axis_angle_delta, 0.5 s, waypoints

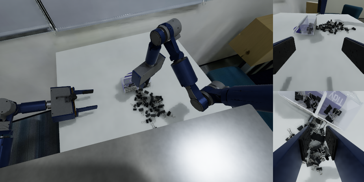R 482 -145 95, 12 6 -99, 50 -87 1, 26. L 464 124 85, 11 -93 -35, -99 -12 0, 86. Base. Head -14 58. Camera 117 -14 655, 51 -13 -85, -24 -97 0

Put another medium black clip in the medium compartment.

right position: 2.9 -0.7 0.0; rotation: -0.30 0.52 -0.80 6.3; gripper: 1.4
left position: 0.1 0.0 0.0; rotation: 0.62 -0.02 0.78 0.8
base: 0.0 0.0 0.0
head: 0.1 -0.4
